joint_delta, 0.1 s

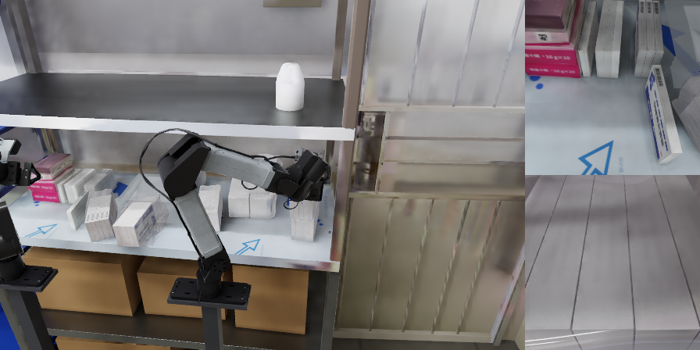R joints -61 73 46 -11 -48 -29, 271 -516 206, 90 -10 -41, -13 -99 -3, 68. L joints 43 28 42 -56 34 25, 189 325 230, 83 1 -55, 2 -100 2, 98. Camera -750 -506 783, 88 10 -47, 11 -99 0

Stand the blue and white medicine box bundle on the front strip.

R466468494460455459459
